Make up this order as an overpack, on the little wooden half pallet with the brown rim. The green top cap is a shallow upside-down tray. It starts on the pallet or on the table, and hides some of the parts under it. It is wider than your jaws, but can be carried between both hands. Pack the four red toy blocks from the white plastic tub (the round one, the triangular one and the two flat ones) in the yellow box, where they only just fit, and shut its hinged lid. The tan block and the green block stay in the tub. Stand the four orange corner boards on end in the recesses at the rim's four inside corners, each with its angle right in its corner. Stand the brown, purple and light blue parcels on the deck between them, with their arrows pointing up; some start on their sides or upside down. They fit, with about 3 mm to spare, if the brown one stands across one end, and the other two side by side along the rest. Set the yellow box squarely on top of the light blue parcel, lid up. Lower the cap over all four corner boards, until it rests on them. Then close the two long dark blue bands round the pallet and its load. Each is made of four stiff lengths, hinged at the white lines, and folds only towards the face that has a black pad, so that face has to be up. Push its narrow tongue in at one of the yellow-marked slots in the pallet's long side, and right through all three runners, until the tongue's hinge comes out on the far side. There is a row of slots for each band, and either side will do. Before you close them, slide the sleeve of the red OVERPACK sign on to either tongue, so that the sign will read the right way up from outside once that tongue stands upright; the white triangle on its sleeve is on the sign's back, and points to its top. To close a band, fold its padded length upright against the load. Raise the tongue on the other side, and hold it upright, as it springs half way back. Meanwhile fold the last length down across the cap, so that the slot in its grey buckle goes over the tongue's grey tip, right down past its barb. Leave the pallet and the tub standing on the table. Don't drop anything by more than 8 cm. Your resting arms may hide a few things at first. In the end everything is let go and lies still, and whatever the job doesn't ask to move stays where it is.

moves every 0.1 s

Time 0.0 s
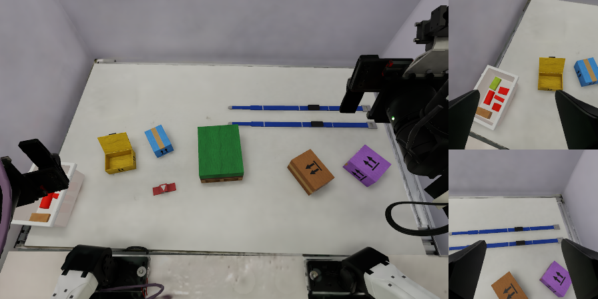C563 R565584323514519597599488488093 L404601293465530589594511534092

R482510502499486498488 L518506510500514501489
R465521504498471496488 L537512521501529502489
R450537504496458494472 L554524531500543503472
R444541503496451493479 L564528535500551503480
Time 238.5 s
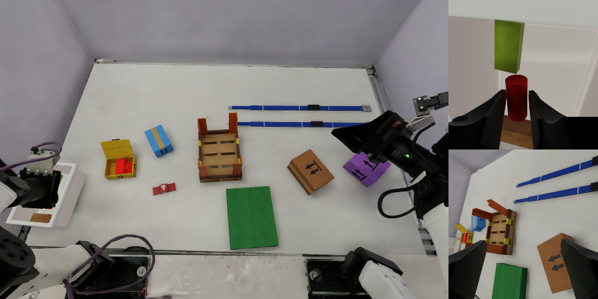C563 R569628321454530583573566517091 L366677298477588541597526498025

L498498502501500501491
L497497502501500501494
L497497502501500501494
L497497502501500501494
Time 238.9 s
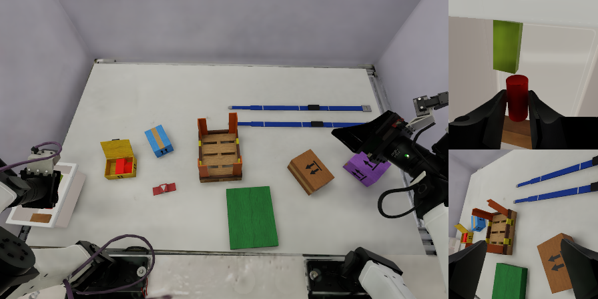C563 R569628321454530583573566517091 L366677298478588541597525498024

L496497502500499502504
L496498501
L496498501
L496498501
L496498501
L496498500
L497499500
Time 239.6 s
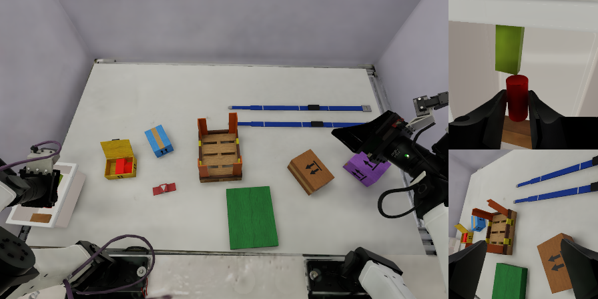C563 R569628321454530583573566517091 L365676299477588541597526498024

L498500499
hold
hold
hold
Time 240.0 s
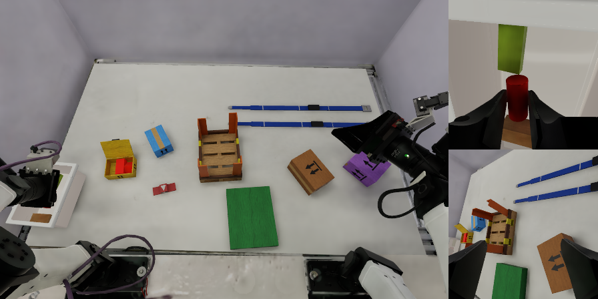C563 R569628321454530583573566517091 L365676298476588541596527498024

hold
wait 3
L503496498499500498500
L506492495498500496500
L510476493497500496500
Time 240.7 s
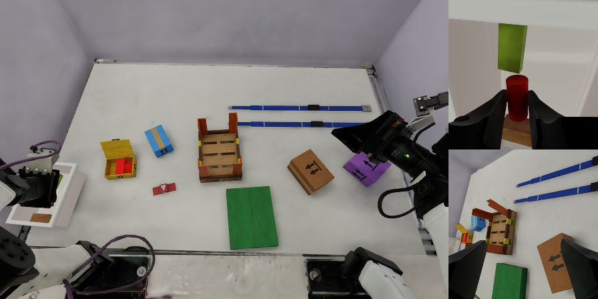C563 R569628321454530583573566517091 L365675298477589540596526498024

L514461491497500496500
L516448491499500497500
L518443490499499497500
L522446490498497495500
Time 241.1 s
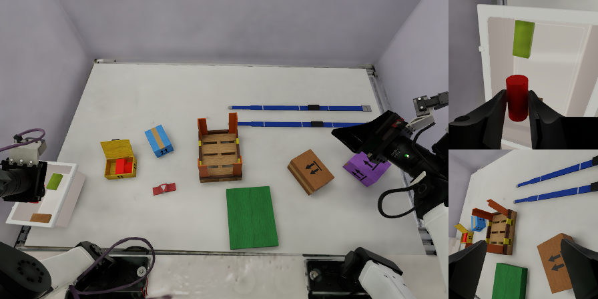C563 R569628321454530583573566517091 L366659299475587542596528499024

L525450491498495493500
L538458507501492489500
L549464523504489487500
L560476545508489485500
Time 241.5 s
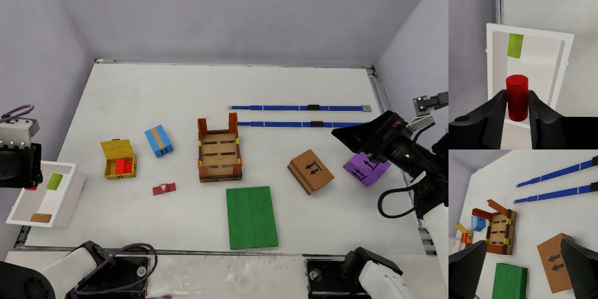C563 R569628321454530583573566517091 L376645305479587545597522503024

L562485559512488484500
L562506557510488483500
L560523553508488483500
L545536539506490488500
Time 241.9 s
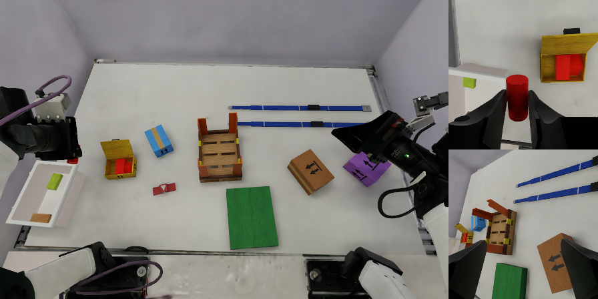C563 R569628321454530583573566517091 L397646322491585552600507507024

L532545527504492492500
L519549508500494495500
L513547500498496497500
L507531498
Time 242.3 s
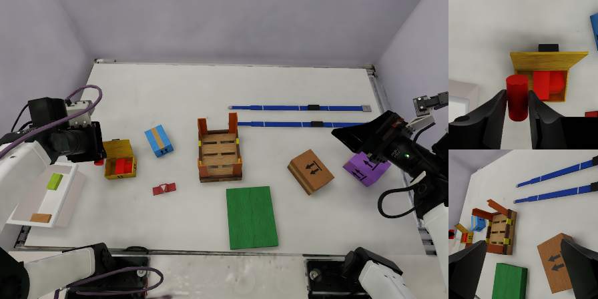C563 R569628321454530583573566517091 L405659325494586550599501511024

L504518499
L499508501
L498506499
L499507496
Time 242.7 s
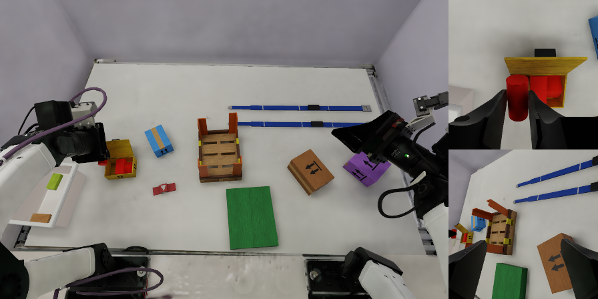C563 R569628321454530583573566517091 L405661326494585552599500511024

L499508495
L500508494
L500506495
L500504497
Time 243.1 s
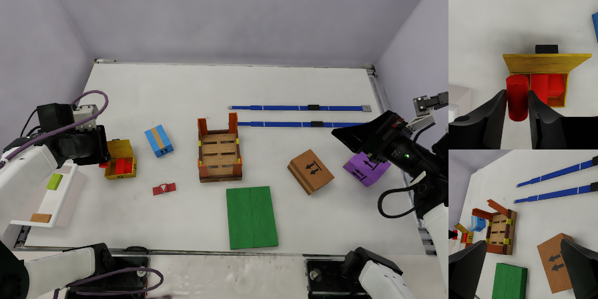C563 R569628321454530583573566517091 L406662325494586551599501512024

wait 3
L501504498
L502507497
L503509496
L503508497
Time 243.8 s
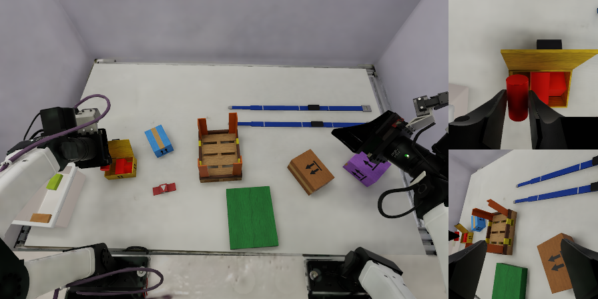C563 R569628321454530583573566517091 L406665323494587549599501512024

L503506499
L503506500
L503505500
L502502501
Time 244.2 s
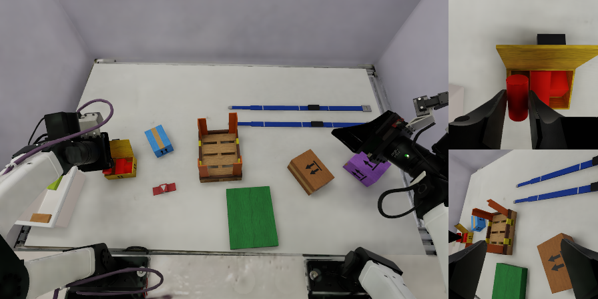C563 R569628321454530583573566517091 L406668322493587549599500512024

L502499502
L501497503
L502497502
L502497502
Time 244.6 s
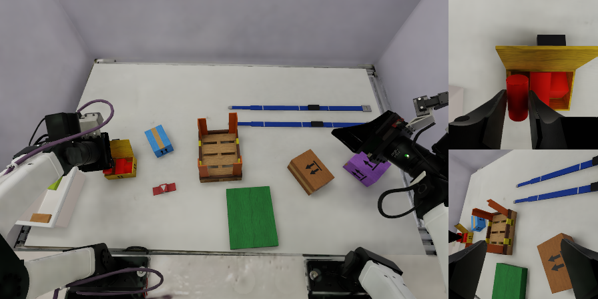C563 R569628321454530583573566517091 L406668322493586550599501512024

L502498502
L501498501
L500498501
L500498501
L500498501
L500498501
L500498501
L500498501
L500498501
L500498501
L500498501
L500498501
hold
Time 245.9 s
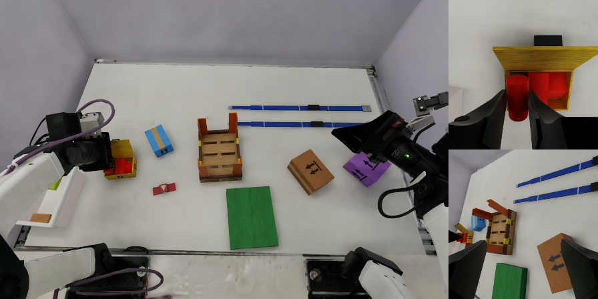C563 R569628321454530583573566517091 L407668323494586550599501512024

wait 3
L499502500
L498505499
L498506499
L498509497
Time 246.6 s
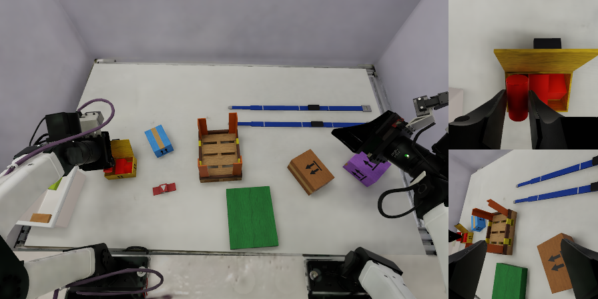C563 R569628321454530583573566517091 L407667323493586551599501512024

L498512494
L498514493497500500500
L498512494
L499507496
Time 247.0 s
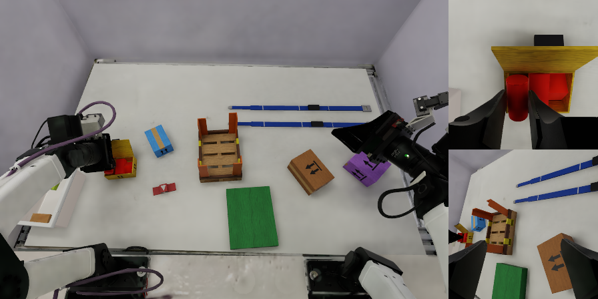C563 R569628321454530583573566517091 L407669323493586551599501512024

L500505496499500500500
L500505496
L499505496
L499505496
L499505496
L499505496
L499505496
L499504496
L500503497
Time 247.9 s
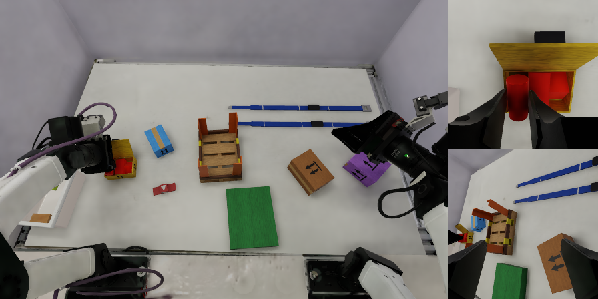C563 R569628321454530583573566517091 L407670322493586551599501512024

L499502498
hold
hold
hold
hold
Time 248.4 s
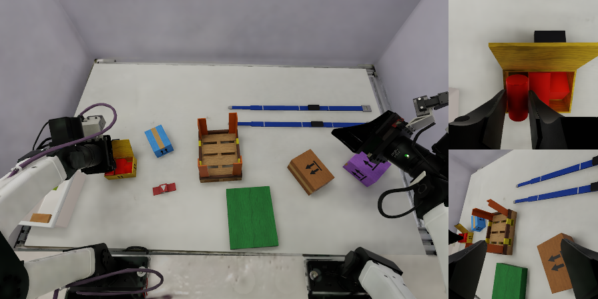C563 R569628321454530583573566517091 L407670322493586551599501512024

L499500499499500500514
L499500499499500500508
L499500499499500500506
hold
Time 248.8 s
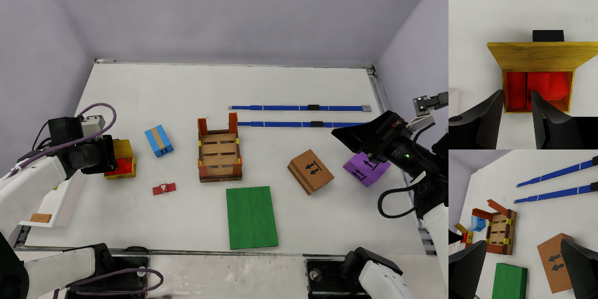C563 R569628321454530583573566517091 L407670322494586551599500512032

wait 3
L501501493496500500500
L503501486493500499500
L503487480493501499500
L502472475494501499500
L505458472492501499500
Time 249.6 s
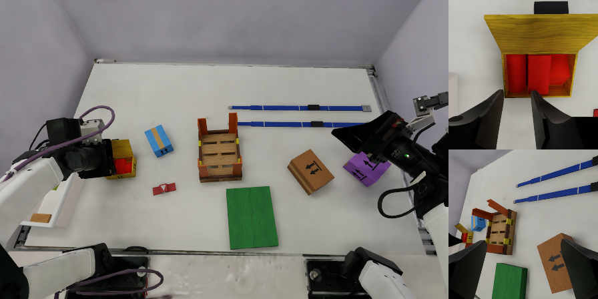C563 R569628321454530583573566517091 L407668316494589545599500512032

L506447477493501500500
L508451500476500497540
L511461516458500493540
L510475549453500492540
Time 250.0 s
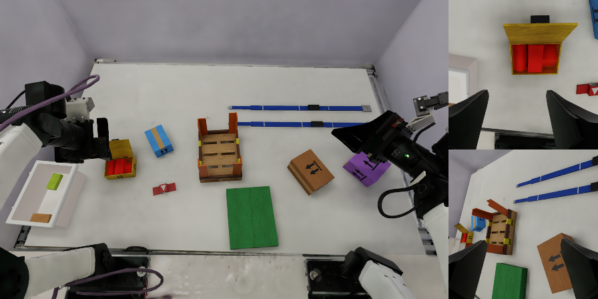C563 R569628321454530583573566517091 L407651323495595530599501510072

L510491564454499492523
L513510535463499494518
L515515509472499496508
L516512481479499497500
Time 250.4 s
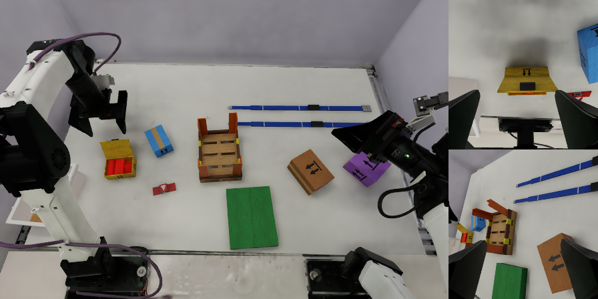C563 R569628321454530583573566517091 L408657341500600497600500509092

L513503479486498498500
L509496489493498499500
L508494495497498499500
L507494497
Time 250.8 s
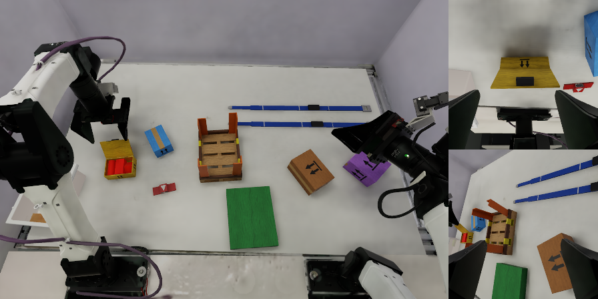C563 R569628321454530583573566517091 L409658338501599489600500510092

L507495498
L506496499
L505498499
L503500499
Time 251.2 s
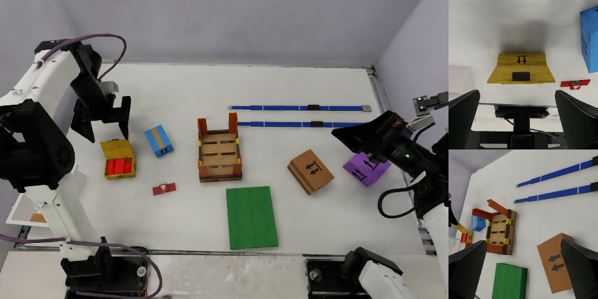C563 R569628321454530583573566517091 L411656337501599489599501511092

hold
L500502499
L500502500
L500502500
L500502500
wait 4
L501504499499500500500
L501506498498500500500
L501509497497500500500
L502511496496500500500
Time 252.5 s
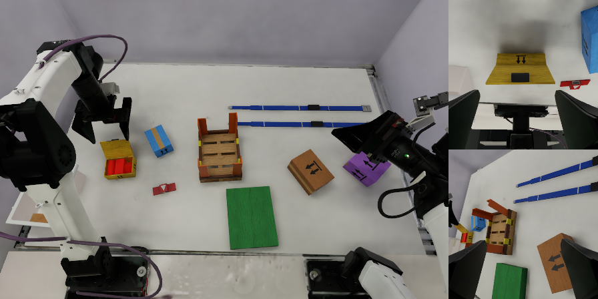C563 R569628321454530583573566517091 L411657337501599487599501511092

L502512495495500499500
L503512495495500499500
L503510495495500500500
L503509495495500500500
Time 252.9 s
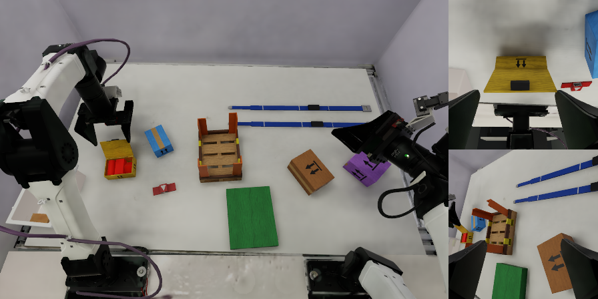C563 R569628321454530583573566517091 L411660337501599483599501511092

L503509494495500500500
L503510494495500500500
L503508494496500500500
L503508494495500500500
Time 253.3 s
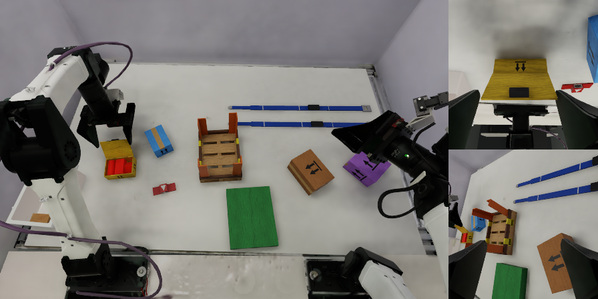C563 R569628321454530583573566517091 L411663336501598481599501511092

L504509494495500500500
L504510493495499500500
L503507494496500500500
L502503494497500500500
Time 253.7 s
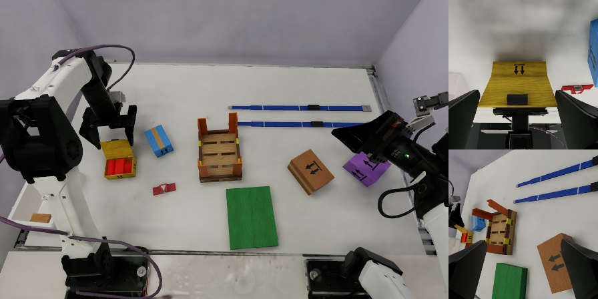C563 R569628321454530583573566517091 L411665336501598478599501511092

L502502494
L502502495
L502502495
L502502494
L502502495
L502502495
L501501496
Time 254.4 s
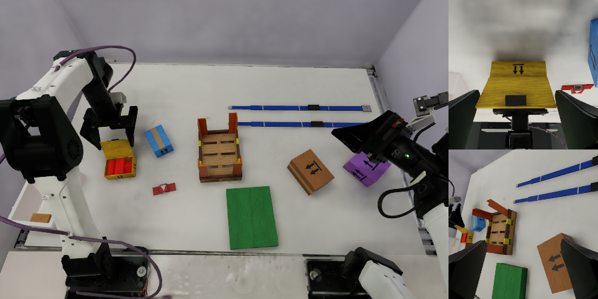C563 R569628321454530583573566517091 L412665336501597477599501511092

L500501497
L500500497
hold
hold
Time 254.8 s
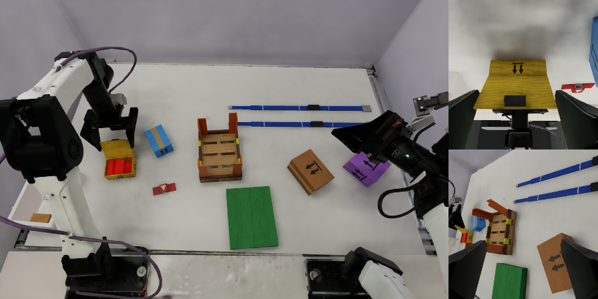C563 R569628321454530583573566517091 L412665335502597476599501511092

hold
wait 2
L499499501500500500495
L499499501500500500495
L499499501500500500490
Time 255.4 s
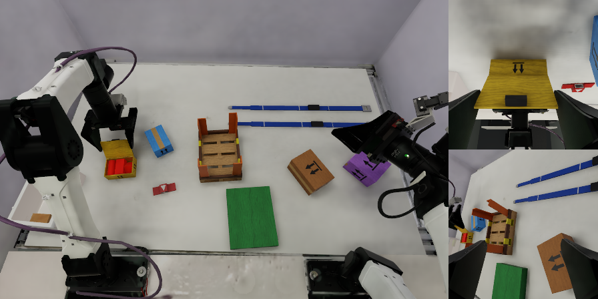C563 R569628321454530583573566517091 L412665334502597476599501511087

L499499502501500500490
L499500502501500500490
L499500502501500500495
L499500502501500500495
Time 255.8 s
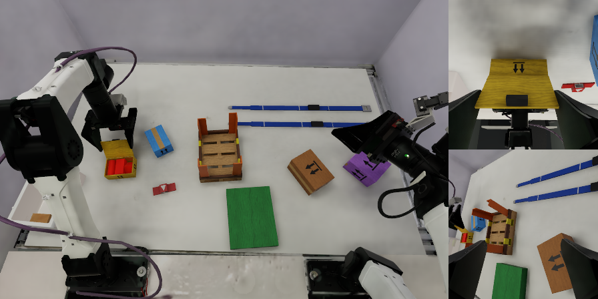C563 R569628321454530583573566517091 L412665334502597476599501511086

L498500512508500501495
L496500522514500502505
L496498524523500504500
L495496525532500506500
L496493521538500507500
